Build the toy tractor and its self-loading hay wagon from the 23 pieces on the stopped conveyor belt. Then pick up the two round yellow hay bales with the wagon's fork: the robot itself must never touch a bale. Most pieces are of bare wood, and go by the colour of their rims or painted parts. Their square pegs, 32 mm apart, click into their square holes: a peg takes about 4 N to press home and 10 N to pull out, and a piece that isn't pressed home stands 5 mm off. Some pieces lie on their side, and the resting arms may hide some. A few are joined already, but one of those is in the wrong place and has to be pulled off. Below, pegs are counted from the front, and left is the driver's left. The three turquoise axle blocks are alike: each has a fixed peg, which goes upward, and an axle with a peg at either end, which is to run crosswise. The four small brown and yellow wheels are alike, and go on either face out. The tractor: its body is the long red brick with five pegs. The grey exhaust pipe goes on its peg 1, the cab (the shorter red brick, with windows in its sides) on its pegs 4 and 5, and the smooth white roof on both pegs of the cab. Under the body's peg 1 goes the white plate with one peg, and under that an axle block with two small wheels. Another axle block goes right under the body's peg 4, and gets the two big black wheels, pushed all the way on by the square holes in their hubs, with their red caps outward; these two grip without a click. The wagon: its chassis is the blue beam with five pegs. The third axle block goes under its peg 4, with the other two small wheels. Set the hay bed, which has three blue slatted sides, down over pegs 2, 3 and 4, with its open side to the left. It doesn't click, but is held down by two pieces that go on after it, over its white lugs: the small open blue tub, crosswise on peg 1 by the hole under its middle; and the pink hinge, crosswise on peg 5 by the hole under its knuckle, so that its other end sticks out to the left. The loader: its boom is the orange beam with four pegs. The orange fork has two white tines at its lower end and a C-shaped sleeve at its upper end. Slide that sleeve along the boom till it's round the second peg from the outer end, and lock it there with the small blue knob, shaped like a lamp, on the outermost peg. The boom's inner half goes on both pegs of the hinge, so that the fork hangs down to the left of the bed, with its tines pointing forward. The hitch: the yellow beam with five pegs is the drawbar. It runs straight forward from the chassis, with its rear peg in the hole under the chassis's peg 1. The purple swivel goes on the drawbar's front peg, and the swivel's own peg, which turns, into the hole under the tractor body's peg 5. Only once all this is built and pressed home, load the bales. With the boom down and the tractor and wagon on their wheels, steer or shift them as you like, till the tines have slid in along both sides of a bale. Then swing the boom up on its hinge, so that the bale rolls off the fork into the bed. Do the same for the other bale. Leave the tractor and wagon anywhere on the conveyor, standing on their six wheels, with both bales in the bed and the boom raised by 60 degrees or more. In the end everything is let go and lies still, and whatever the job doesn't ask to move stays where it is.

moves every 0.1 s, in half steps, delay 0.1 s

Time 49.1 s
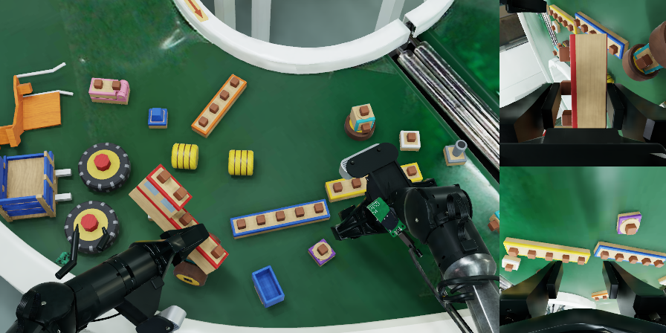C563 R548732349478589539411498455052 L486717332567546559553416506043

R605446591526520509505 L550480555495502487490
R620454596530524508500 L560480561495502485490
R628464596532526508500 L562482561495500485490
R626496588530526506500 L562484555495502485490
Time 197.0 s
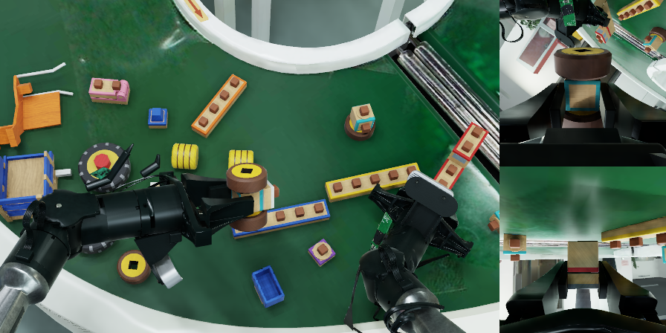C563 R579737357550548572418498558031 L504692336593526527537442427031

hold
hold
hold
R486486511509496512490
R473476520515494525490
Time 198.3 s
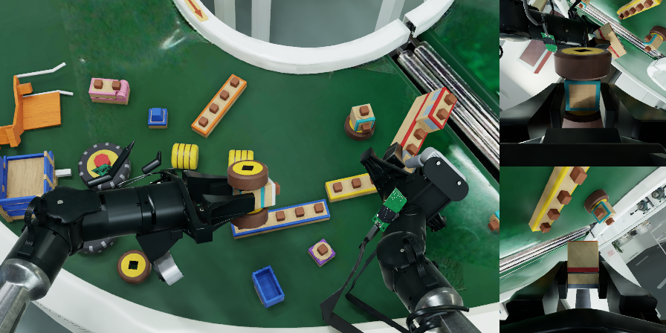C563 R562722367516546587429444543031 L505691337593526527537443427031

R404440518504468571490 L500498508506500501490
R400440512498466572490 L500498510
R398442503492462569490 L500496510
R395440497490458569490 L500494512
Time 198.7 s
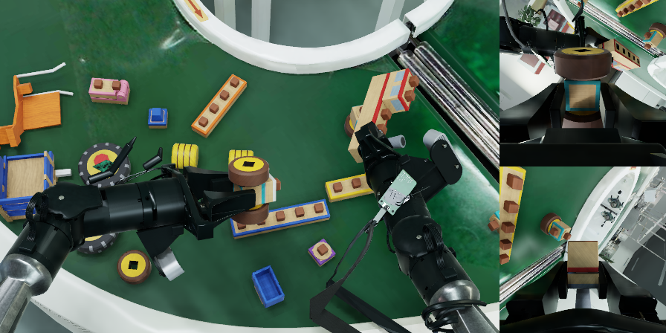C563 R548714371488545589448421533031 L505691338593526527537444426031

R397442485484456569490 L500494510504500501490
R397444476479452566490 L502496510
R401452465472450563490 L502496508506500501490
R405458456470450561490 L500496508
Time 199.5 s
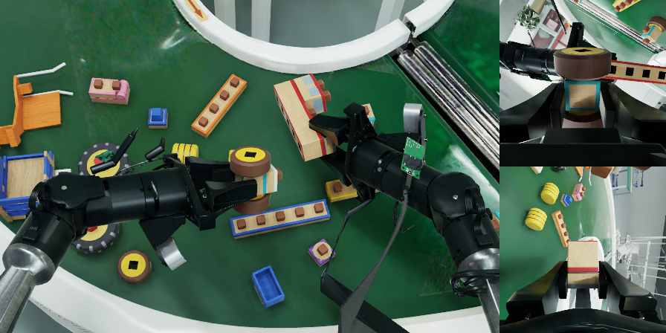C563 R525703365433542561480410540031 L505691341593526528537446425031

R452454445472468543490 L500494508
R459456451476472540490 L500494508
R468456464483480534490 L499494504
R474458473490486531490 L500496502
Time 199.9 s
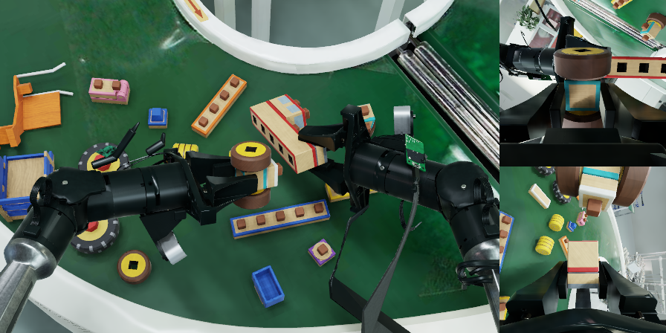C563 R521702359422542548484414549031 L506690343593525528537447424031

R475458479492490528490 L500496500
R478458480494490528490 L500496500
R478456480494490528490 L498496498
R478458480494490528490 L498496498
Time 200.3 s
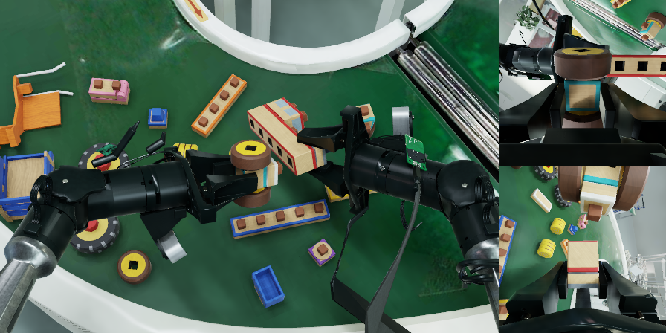C563 R520702358421541546484415550031 L506690343593525528537447424031

R478460484495492526490 L500496498
R481464488497494523490 L500496498
R486470493497496517490
R491478498499498513490
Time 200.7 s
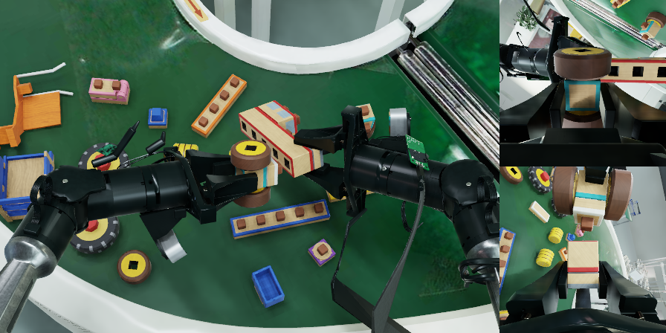C563 R518699356417537542488415551031 L506690343593525528537447424031

R494486499500500508490
R498492500
hold
hold
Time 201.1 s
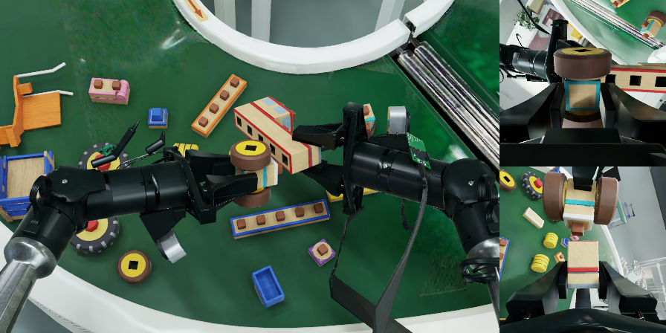C563 R517697356416533542492414551031 L506690343593525528537448423031

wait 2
R495510495496500499490 L495508495498498500490
R490520490492498500490 L490514490494496501490
R487526486488498500490 L487522486490496500490
R482530483486498501490 L485526487486494501490
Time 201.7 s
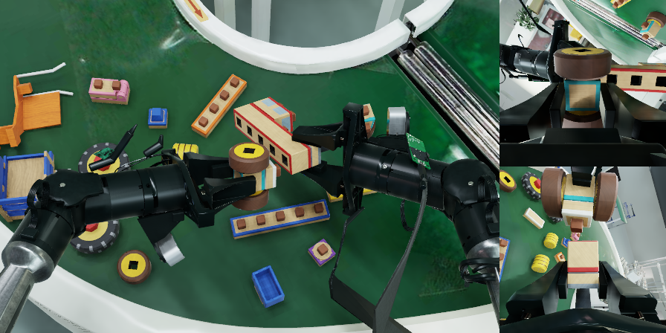C563 R517697356415533542492415552031 L505690342592525528538448424031

R485524485488498500490 L490522492488496500490
R488518490492498500490 L495514497492496500490
R493510493494498499490 L498510500494498499490
R495510495 L498508500
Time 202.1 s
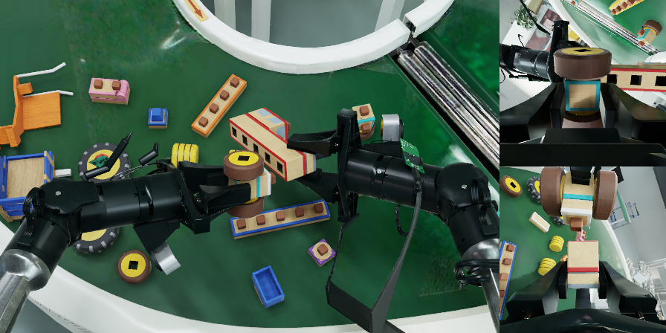C563 R516700354415535540492417555031 L503692340592527529539445426031

R495508495 L498508502
R495506495 L500508502
R495504495 L500508500
R495502497 L500506500
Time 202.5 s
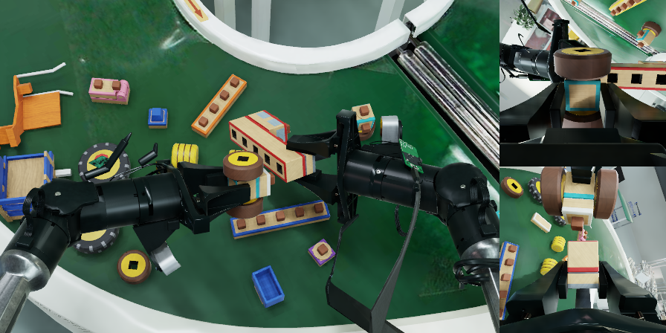C563 R516701354415535539492418557031 L503693340592527529539444427031

L500504502
hold
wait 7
L507502505
L516502507
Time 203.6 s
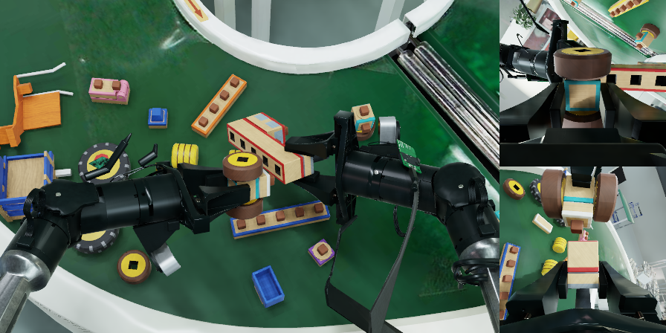C563 R515701354415536539491418557031 L503693341592527529540443428031

L518500507
R498500498 L519498504
R495500497 L513492505
R495500495 L508492509504500501490
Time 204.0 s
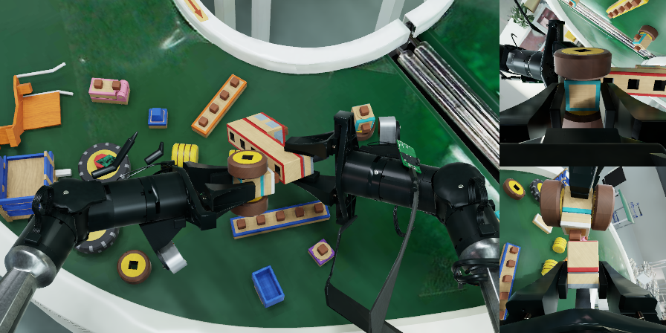C563 R515701354415536539491418557031 L505695342591528530541442429031

R492500491500496500490 L501490516
R489502488 L496488521504496501490
R489496486 L491498524
R489488486500494502490 L486510523503496504490
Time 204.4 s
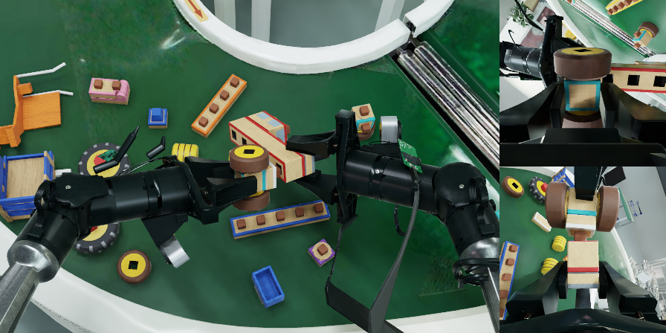C563 R516701354415536539492418557031 L505694344591527530541442429031

R487492484500494502490 L488504521503496504490
R484494481500492502490 L488498523503494504490
R481500479500492500490 L497484515504496501490
R481508479500490498490 L503474505504498497490
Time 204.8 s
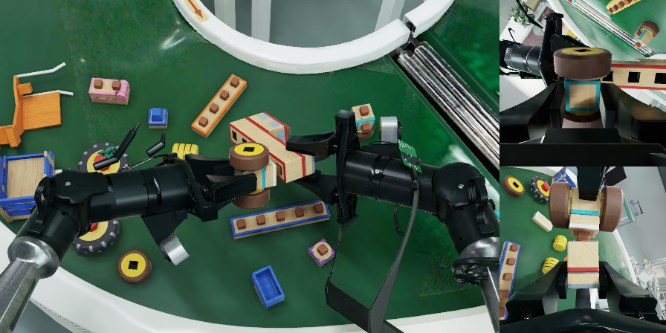C563 R516702355416536539492419558031 L505694344592527529540442429031

R479502478500490500490 L502482508504496499490
R479498476500490500490 L498488511506492501490
R474494475500490502490 L500496508508486500490
R472488471500488502490 L501502506509480502490
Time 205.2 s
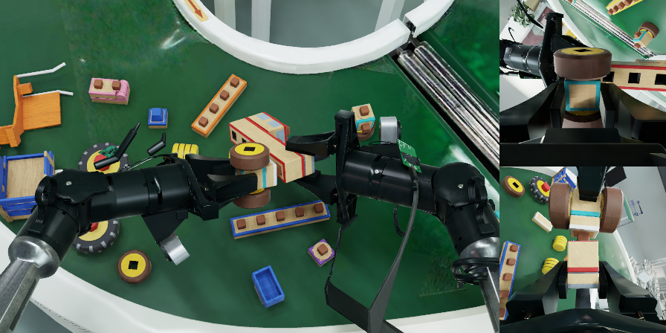C563 R515702354415536539492419558031 L506694344591527530540442430031

R457486460501484504490 L513502495511482502490
R438482445501478506490 L524504487511488502490
R430480437501474506490 L524504487511492502490
R425478432501472506490 L521502485511496502490
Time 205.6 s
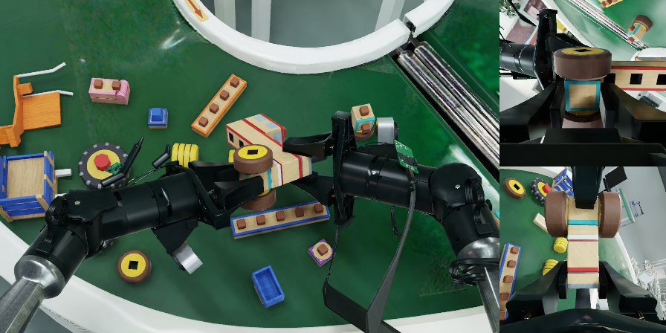C563 R515702354415537539491419558032 L507695344588526540548445431031

R424478430499472506490 L520498488500502498490
R427476431499472506490 L519496492490504492490
R429476431500472508490 L518494490491508494490
R429474431500474508490 L520494490495510495490
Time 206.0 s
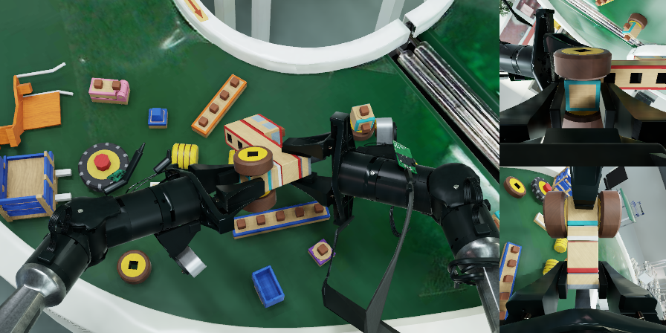C563 R514703354415537539491419557031 L507695344587527542550446432031

R446478448499480506490 L516494490500508498490
R461480459501484506490 L514492491502506498490
R471482467501486504490 L511492492502506498490
R478484474501490504490 L511490494504506497490
R476484474501490504490 L511490494504506497490
R483484479501492504490 L509490494504504497490
R490486482501494504490 L507490494
R493486485501494504490 L505488495
R498486490500496502490 L505488495
R500488492 L503488495
R503488493500498502490 L501488496
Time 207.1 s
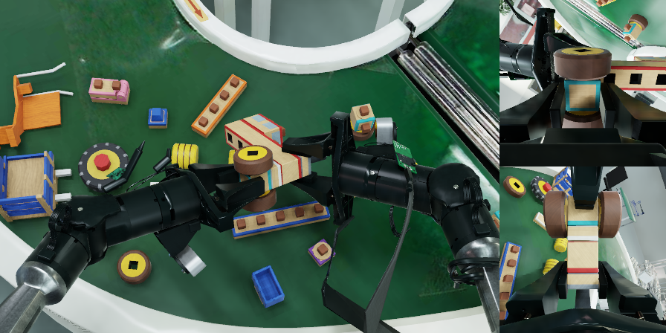C563 R514703354416537539491419558031 L507695344587527542549445433031

R507488496 L501488496
R506490499502500502490 L503488493
R505490497 L503488493
R506490499 L503488495
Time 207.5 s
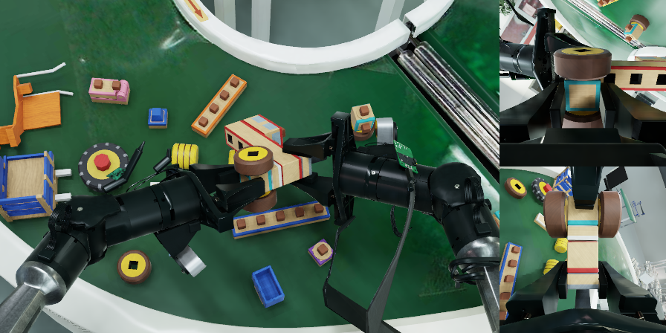C563 R515702354415537538491419558031 L507695344587527541549445432031

R506490499 L503488495
R506490499 L503490495
R506490499 L503490495
R504492499 L503492495
R504494499 L502494498
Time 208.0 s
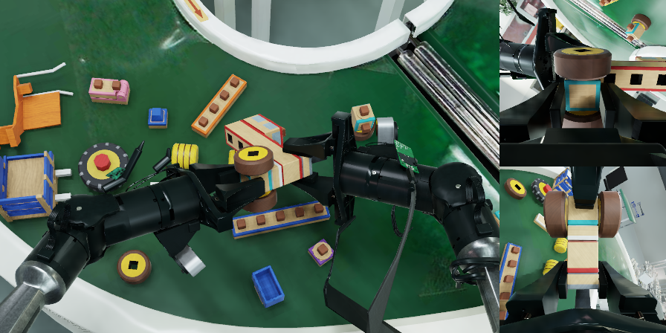C563 R515702354415537538491419558031 L507695344588526541548445432031

R504498501 L502496498
R502500500
hold
hold
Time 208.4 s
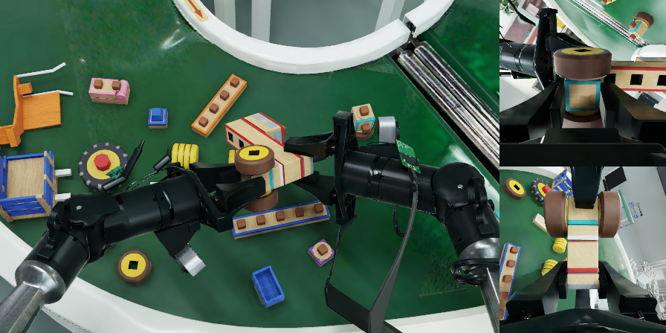C563 R515701354415536538491418557031 L507694344588525540547445431031

L498500500500498502521
L498500500500498502521
L498502500500498500517
L498504502
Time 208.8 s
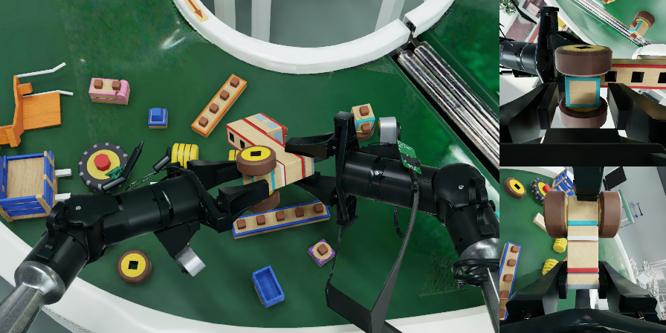C563 R515701354415536539491418557031 L507693343588525540547445431049

L498504502
L496504503
L498504502
L498504502
L498504500
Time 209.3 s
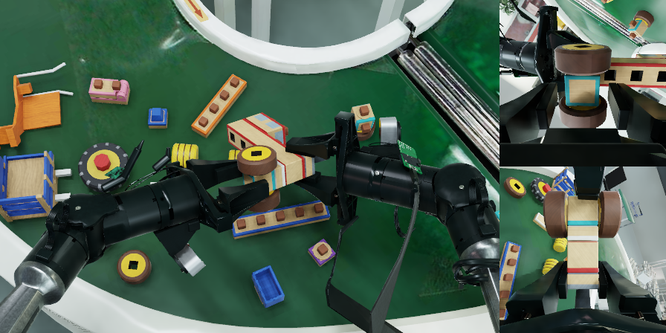C563 R515701354415536539491418557031 L507693344588525541548446431050

hold
hold
hold
hold
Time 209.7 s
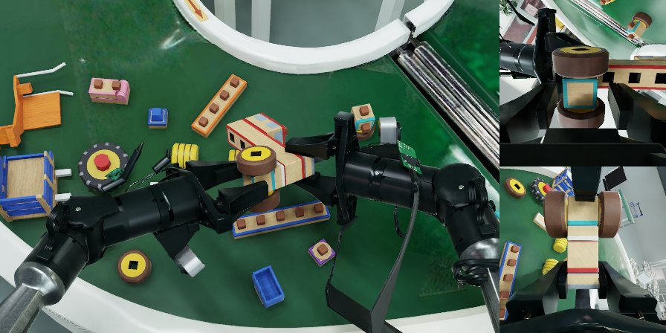C563 R515701354415536539491418557031 L507694343588525541548446431050

hold
hold
hold
hold
hold
L500496502
L500496502
hold
L500496502
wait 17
L478494492
L456490485
R507504503504500497490 L454490477
R511510504507500493490 L465500470499504506500
R528524508514498479490 L482514473500508510500
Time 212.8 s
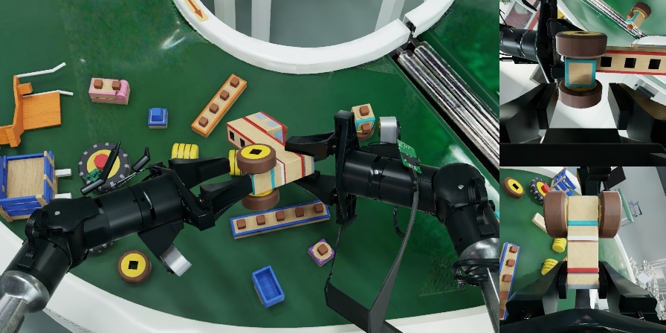C563 R515701354415536539491418557031 L501689344587521545548443433050

R546536515520498469490 L495530475501510514500
R567542519528498457490 L501540475502512518500
R583544524535498450490 L501542477502512518500
R593544524538496445490 L502540479502512518500
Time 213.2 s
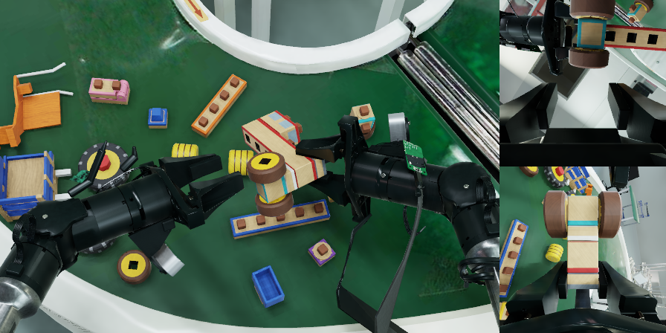C563 R522706355420545541477415547031 L499687343587519546547441434050

R600544520537496441490 L504540479502512518500
R608544517536494437490 L502540481502510518500
R614546517534494436490 L501536484502508518500
R618544517533492434490 L500530488503506516500
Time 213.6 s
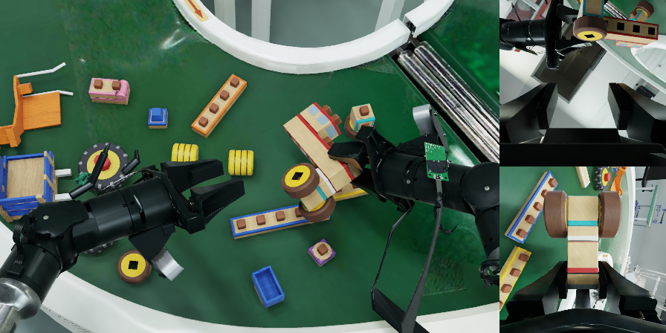C563 R536711357433558547449418528031 L499689341588521543547442433050

R620542518531492434490 L500520492502504512500
R623540520531490432490 L499512496501502506500
R625538521531490430490 L500504498
R623538524529488431490
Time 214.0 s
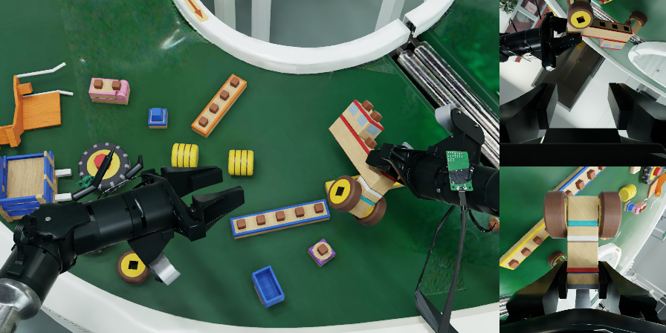C563 R552716359449569552424436509031 L499692340588525541548445432050

R624538527526488429490
R619536533525486432490
R616534535523486432490
R604534540522488436490
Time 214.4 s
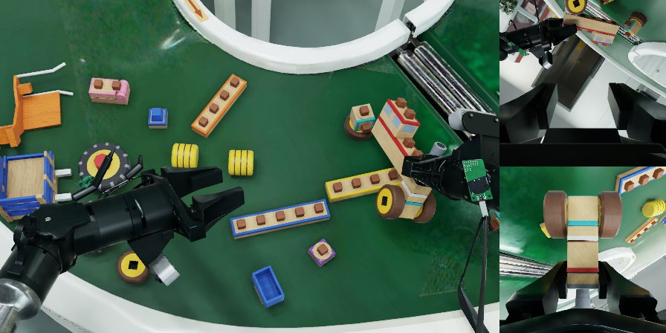C563 R568720360466576556407464492032 L499692340588525541548445431050

R595530544520488441490
R581524547520490449490
R572518544519492455490
R557508537516496468490
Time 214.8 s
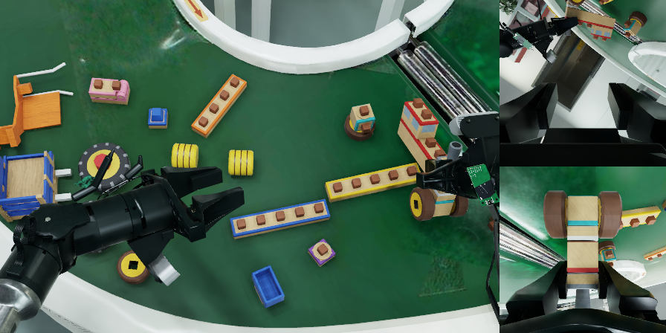C563 R578725364478579557403487481032 L499692340588525541548445431051

R545500530514500477490
R536496525513502483490
R533494524511504485490
R533494524511504485490
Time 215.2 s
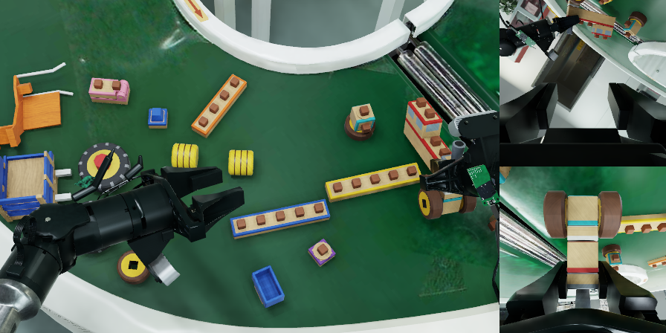C563 R580727365481579558403493478032 L499692340588525541548445431051

R533494524511504485490
R529496521510504488490
R522496516509504492490
R512494510505502497490
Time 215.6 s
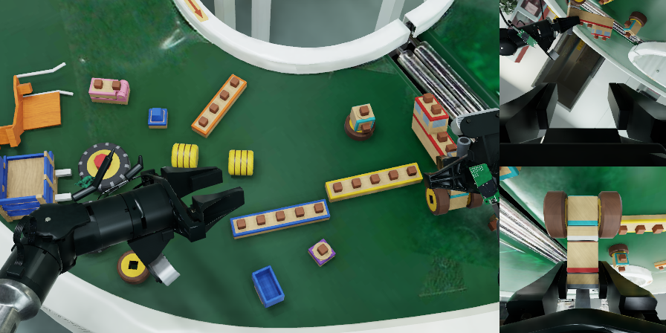C563 R583727367485578561402499478032 L499692340588525541548445431051

R505496505
hold
hold
hold
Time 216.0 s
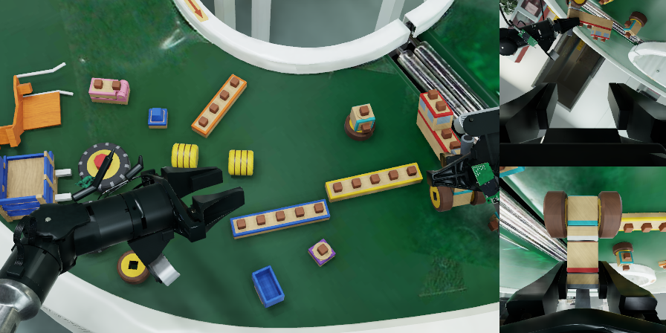C563 R584726368487577562402500479032 L499692340588525541548445431051

R497514496
R496530493498500500490
R496538493
R494538491
R495526497
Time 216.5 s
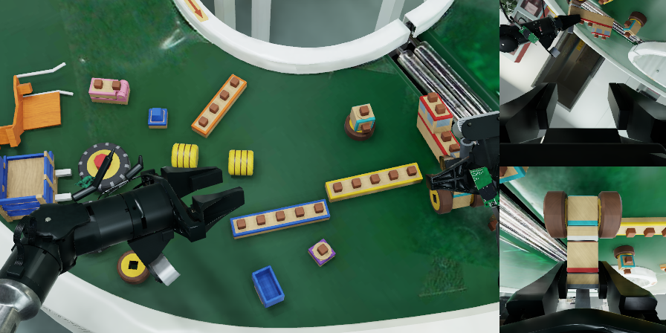C563 R584729367487577562402501479032 L499692340588525541548445431051

R496514499500502502490
R496512499
R495516497
R493514495
